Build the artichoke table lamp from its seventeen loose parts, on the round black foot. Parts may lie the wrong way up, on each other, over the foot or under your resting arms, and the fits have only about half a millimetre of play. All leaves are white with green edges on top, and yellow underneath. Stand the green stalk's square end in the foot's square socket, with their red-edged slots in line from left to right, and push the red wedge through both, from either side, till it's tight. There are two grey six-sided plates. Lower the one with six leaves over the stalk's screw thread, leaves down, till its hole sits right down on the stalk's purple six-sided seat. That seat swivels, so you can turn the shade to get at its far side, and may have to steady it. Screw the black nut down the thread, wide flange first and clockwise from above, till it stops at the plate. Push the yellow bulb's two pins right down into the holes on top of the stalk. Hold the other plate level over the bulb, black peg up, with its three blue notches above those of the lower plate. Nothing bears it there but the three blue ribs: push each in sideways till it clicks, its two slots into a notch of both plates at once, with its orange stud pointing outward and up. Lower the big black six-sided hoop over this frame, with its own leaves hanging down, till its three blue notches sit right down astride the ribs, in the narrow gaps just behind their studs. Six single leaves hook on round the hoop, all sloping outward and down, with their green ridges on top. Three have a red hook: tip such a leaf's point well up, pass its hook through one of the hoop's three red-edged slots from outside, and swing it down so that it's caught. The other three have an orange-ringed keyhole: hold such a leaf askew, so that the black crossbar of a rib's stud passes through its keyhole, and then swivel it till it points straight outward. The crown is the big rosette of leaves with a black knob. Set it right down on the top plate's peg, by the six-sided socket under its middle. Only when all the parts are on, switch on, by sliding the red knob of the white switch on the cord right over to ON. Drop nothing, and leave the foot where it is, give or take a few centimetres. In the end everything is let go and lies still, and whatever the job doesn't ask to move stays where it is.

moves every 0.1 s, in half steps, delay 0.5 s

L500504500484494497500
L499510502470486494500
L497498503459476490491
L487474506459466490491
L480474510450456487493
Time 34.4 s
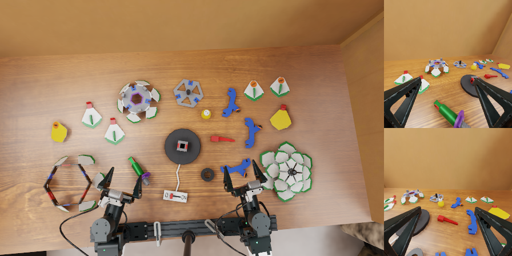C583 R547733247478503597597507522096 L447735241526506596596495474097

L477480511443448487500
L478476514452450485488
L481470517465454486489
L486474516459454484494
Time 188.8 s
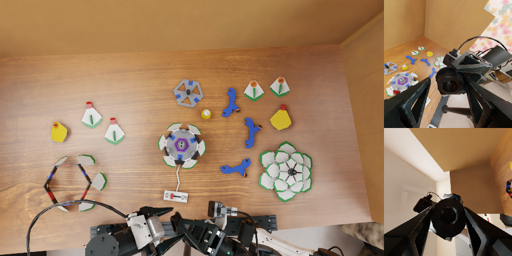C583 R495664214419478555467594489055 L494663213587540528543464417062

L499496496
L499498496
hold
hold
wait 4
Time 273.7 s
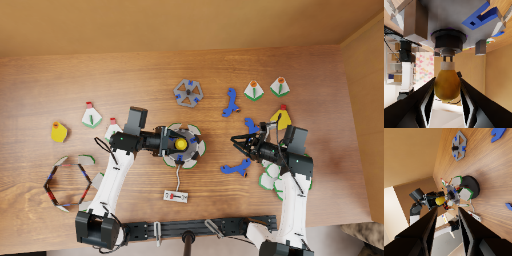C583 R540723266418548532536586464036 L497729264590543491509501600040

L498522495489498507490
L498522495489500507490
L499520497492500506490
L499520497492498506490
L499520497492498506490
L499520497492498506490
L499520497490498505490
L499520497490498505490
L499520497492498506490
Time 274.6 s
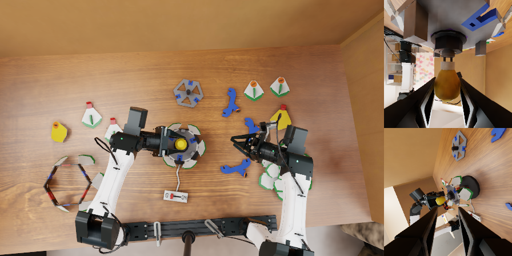C583 R540723266418548532536586464036 L497729264589544491510501600040

L499520497492498506490
L499522497490498505490
L499520496490498505490
L499520497490498505490
L499522496490498505490
L499520497490498505490
L499522496489498507490
L499520497490498505490
L499520497492498506490
L499520497492498506490
L501508498495500502490
L503496499499502497490
L503504499
L503510499501502496490
L499526497499500502490
L494540498495498507490
L492544497494496513490
L492538499494496513490
L492544499491496514490
L489548500490496518490
L489554500489496519490
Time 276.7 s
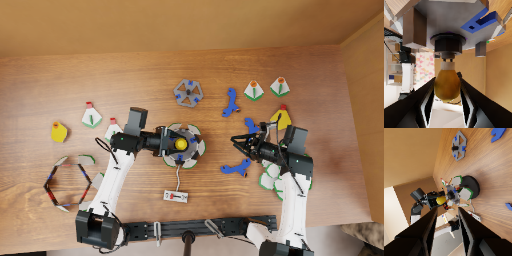C583 R540723266418548532536586464036 L497731264590543491510500600040

L489558502491494520490
L486564504490494522490
L485570501488494523490
L485572501487494525490
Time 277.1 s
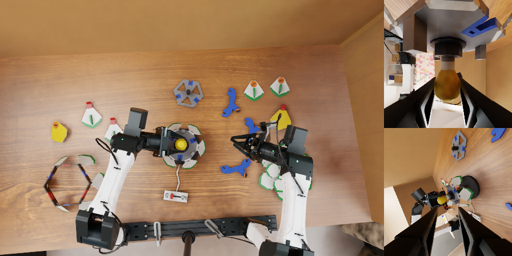C583 R540723266418548532536586464036 L497731264590543492510499600040

L485572501487494525490
L486572504487494525490
L486572504490494524490
L486572504490494524490
L485572501487494525490
L485572501487494525490
L484572503487494525490
L486572504488494523490
L486572504490494524490
L484572503487494525490
L485572501487494525490
L486572504490494524490
R508514507496492486500 L490548503492496516490
R517528512490484473500 L494526500495498509490
R533544526493474453507 L496514499496498505516
R544550537498464440507 L498500499499500502516
R545554535500460434511 L498502499499500502514
R542558532498456432508
R546564531493454428500 L482492502
R554570534491452423500 L465484503
R557568532490454425507 L440466515510502501500
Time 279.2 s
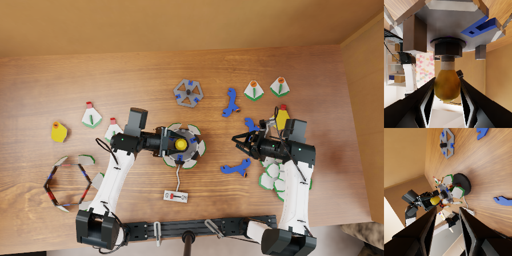C583 R544728267422560520547576456041 L497732264590543492510499600047

R556562528489456428507 L422448528521508501500
R560558529488458426506 L445460549548524508500
R561560532486456423500 L478488571575540516500
R557554530488460430500 L504516573586550526495
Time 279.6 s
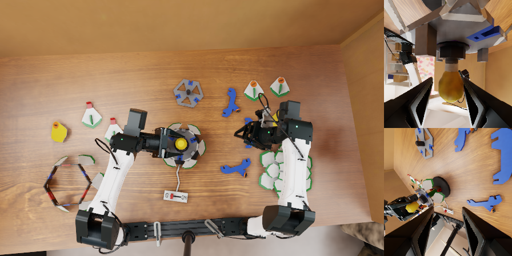C583 R550739273446584498580550467050 L494732263589544490508505600054

R552546527489466439500 L511532567586552532495
R546534520496476456500 L514542564583554535500
R538526518500482468500 L514548564582554537500
R527520514503488480500 L509552565580552536500
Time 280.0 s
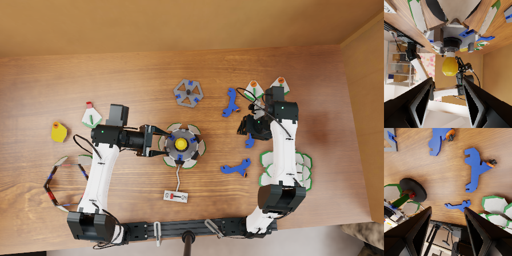C583 R556748276474595483596522481059 L484724266588547491511498599054

R519520507503492486500 L509552567578550538500
R513522500500494489500 L509554567578550538495
R511516500501494492500 L510556569578550538495
R510512501500496494500 L510560569577550540500
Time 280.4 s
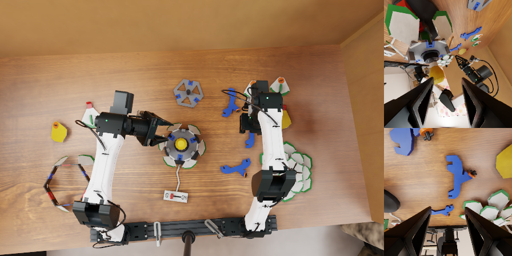C583 R562755279502597474600497495059 L485726276578562494537461585050

R510508501502496494500 L507568564574550543500
R509504503502498494500 L506578557568548543494
R508502503502498494500 L506584551563546543494
R508498503502498494500 L505584553565546544500
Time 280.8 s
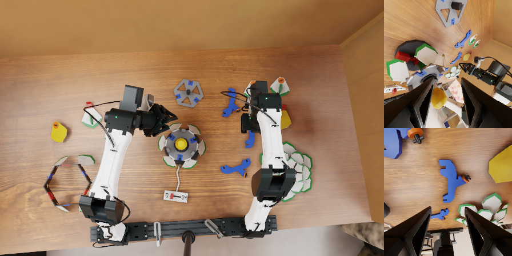C583 R565759280507597475600492498059 L487732285567574506561440551047

R508498503502498494500 L507586553569546545500
R508498503502498494500 L508588551568548547500
R507496505502498494500 L506590549566546548500
R507496505502498494500 L506586542557542543500
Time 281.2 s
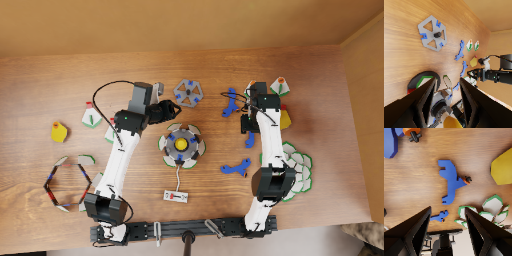C583 R565760280508597475600492499059 L489737296559577525578438508042

R505496504 L505590535548536540500
R505496504 L504586525535530533500
R505496504 L504576518528524529500
R505498504 L507564511519518524500
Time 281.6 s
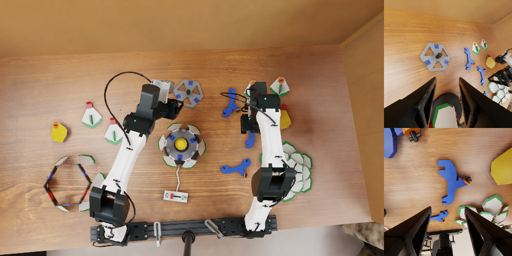C583 R565761279508596475600491499059 L491746306553572544585457468041

R505496504 L507556509516514520500
R503496503 L508552507511512517500
R503496503 L507552505507510515500
R503498503 L506552502506508515500
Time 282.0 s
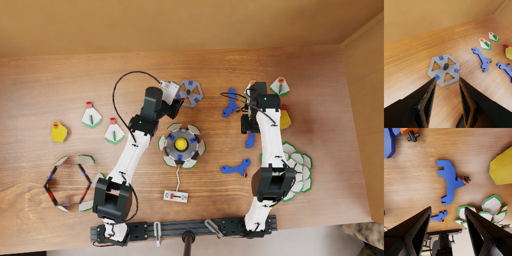C583 R565760279509596475600491499059 L491754313551566555582482445041

R503496503 L507550505506508513500
R501498503 L506546502502506511500
R501498503 L507544498499504508500
R501498503 L505540498497502508500
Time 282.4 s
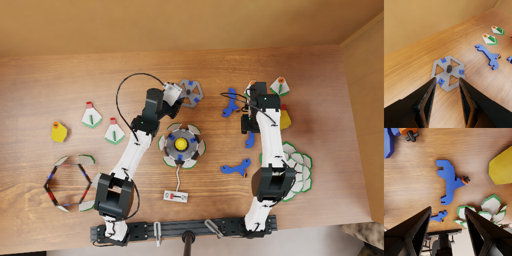C583 R566760279509596475600490499059 L491757315551563559579494438041

R501498503 L505538498495502507500
R501498503 L507538498495502507500
L507536498495502507500
L507536498496502505500
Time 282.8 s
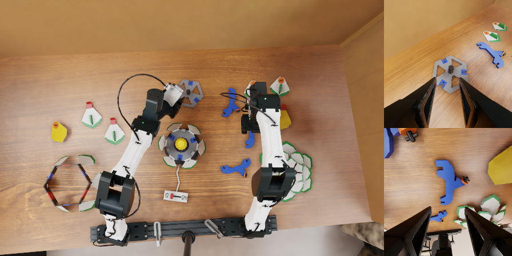C583 R566760280510596475599490500059 L492759316551562560577499436041

L507536498496502505500
L507536498496502505500
L507536498496502505500
L507536498496502505500
L507528498
L504512501
hold
L499496504
L501496504
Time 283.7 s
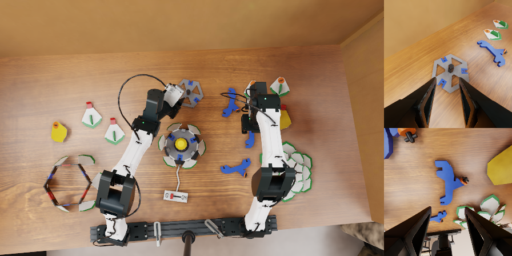C583 R566760280510596475599489500059 L492762315551563558576499435041

L501496504
L501496504
L501496504
L501496504
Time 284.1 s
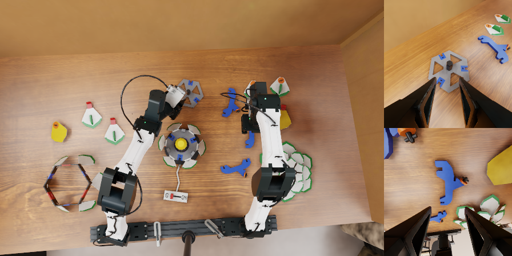C583 R566760280510596475599489500059 L492764315550564558576499435041

L501496504
L501496504
L501496503
L501496503
L501496503
L503486510503498499500
L506476515506496496500
L522490529506498496500
L536506542506498496500
L531510534
L526516528
L525508532
L526502534
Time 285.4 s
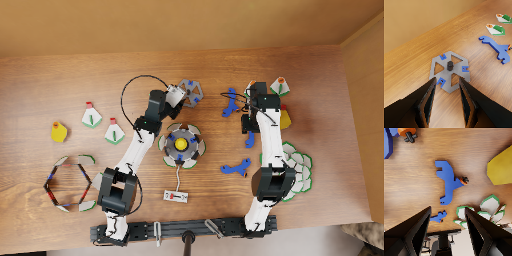C583 R566760280510596475599489500059 L492764316550564559576500435041

L522506529
L517504523
L512502519
L507496515
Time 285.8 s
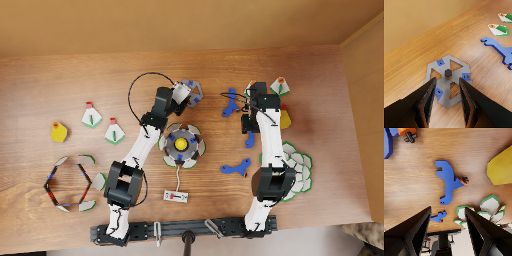C583 R566760280510596475599489500059 L498768321550563559576501435041

L505492510
L501494504498500499500
L498500499
L497504497
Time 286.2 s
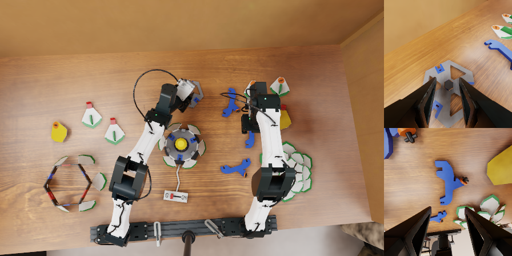C583 R566760280510596475599489500059 L501771324551562560576501435041

L498508495497502501500
L497512490
L497512490
L495514490
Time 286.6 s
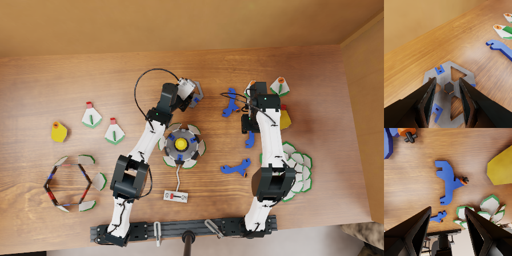C583 R566760280510596475599489500059 L502771325550562560576501435041

L495512490
L497514490
L497514490
L497514490
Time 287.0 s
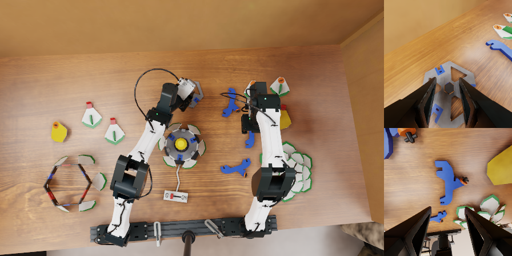C583 R566760280510596475599489500059 L502771325550562560576502435041

L495512490
L495512490
L497512490
L498508493
L498508493
L498508493
L499508491
L498508493
L499508491
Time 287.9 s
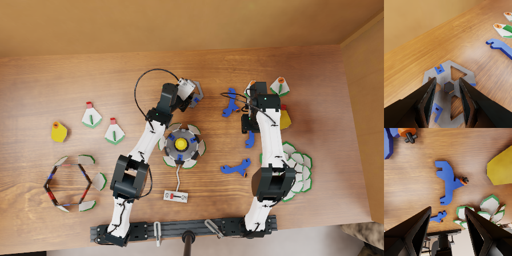C583 R566760280510596475599489500059 L501772324550563559576502435041

L500506494
L500506494
L500506494
L500506494
L500506494
L498506493
L498506493
L500506494
L500504494
L499504496
L499504496496500499460
L499504496496500499460
L499504496496500499485
L499506496497502501486
L499506496497502501486
L499504496
L499504496
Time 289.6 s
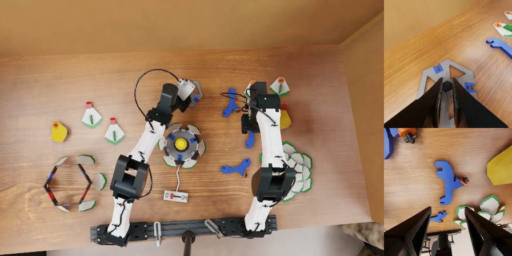C583 R566760280510596475599489500059 L502772324550563559576501435016

L501504496
L501504496
L499504496
L499504496
L499504496
L502506494
L502504494
L501504496
L499504496
L499504496
L499504496
L499504496
L501504496
L502504494
L501504496
L499504496
L499504496
L501504496
L501504496
L499504496
L499494497
L501486498500500500490
L499452496
L499418491500504500490
L498376476504512499490
L501342466510520497490
L506310460518528491490
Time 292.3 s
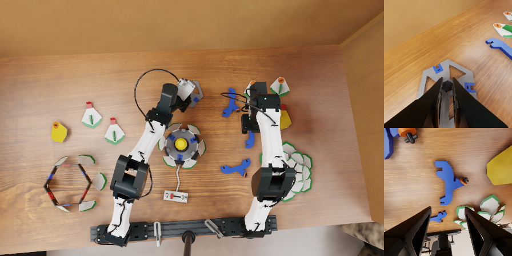C583 R566760280510596476599489500059 L502772324550563559576501435016

L503290454523534489490
L500292445524538487490
L496306437521542488490
L498316432521546488490
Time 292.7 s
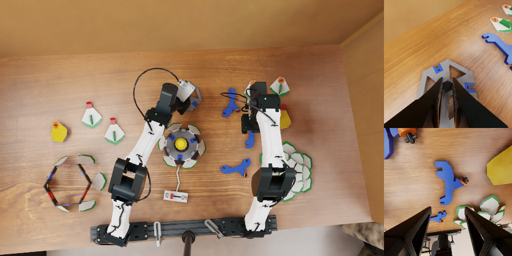C583 R566760280510596476599489500059 L500770319549570552574498433016

L500314428524548487490
L502310422526552486490
L500310415529554485490
L500316409531556483490
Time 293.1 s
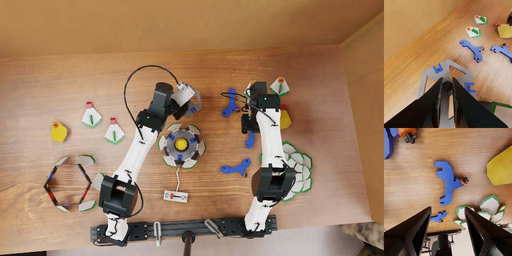C583 R566760280510596476599489500059 L500750309557570542562497422016

L499324404530558481490
L498338398530562481490
L498352391533564480490
L497404399531562479490
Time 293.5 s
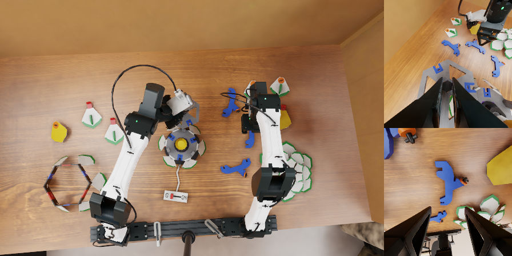C583 R566760280510596476599489500059 L498733294565571525543492410016

L497454410528556480490
L498492444522538484490
L499512466517522489490
L500508481512512489490
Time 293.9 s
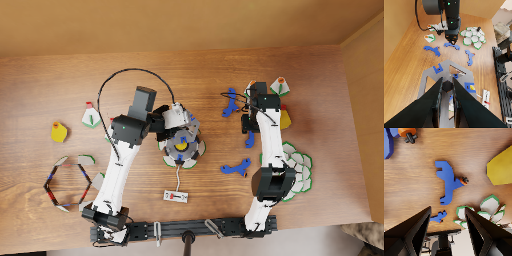C583 R566760280510596476599489500060 L496713274572569502513489401016

L501496485510506491490
L502482488510504489490
L502474488510502489490
L502472488508500490490
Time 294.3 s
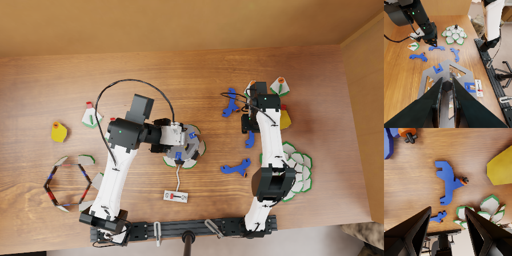C583 R566760280510596476599489500060 L496714265574567490491494401016

L502474488505500491490
L502476488505500491490
L501478490505500491490
L500480489505500493490
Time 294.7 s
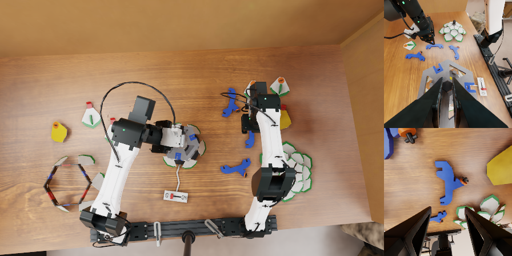C583 R566760280510596476599489500060 L496720265574567488487496401016

L500480489505500493490
L500482489504500495490
L500480489
L499482491
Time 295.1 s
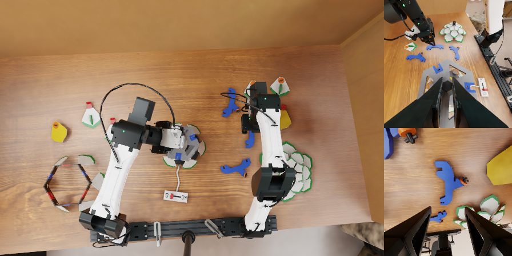C583 R566760280510596476599489500060 L496720265575566489487498401016

L499480491
L499480491
L499480491
L499480491
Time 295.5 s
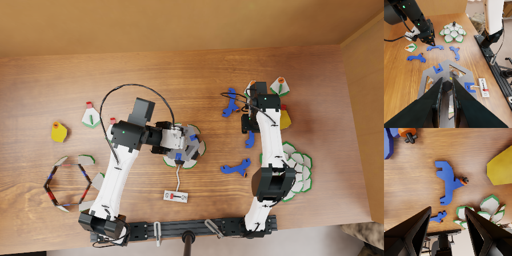C583 R566760280510596476599489500060 L496720265575565489487498401016

L499480491
L499482491
L500482494
L499482496
L501486498
L501486498
L501486498
L501486498
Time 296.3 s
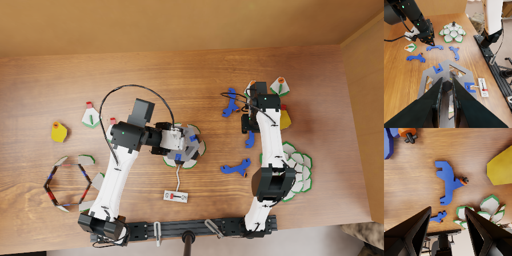C583 R566760280510596476599489500060 L496719264575565489487499401016

L501486498
L501486498
L501488498
L501490498
L500494500
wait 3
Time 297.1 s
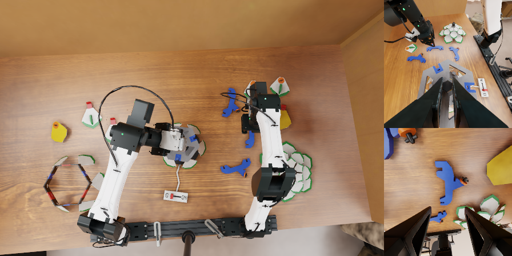C583 R566760280510596476599489500060 L496718263575565490487500401016

R506520496502500501490
R511540493504500501490
R508538482497500501495
R509540474493498502492
R510540478494500500492
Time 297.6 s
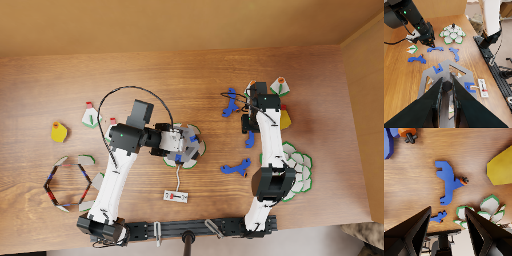C583 R566760280510596476599489500060 L496718263576564490487500401016

R510540478493500502500
R508536477493500502500
R507528479494498500500
R505526479494498500500
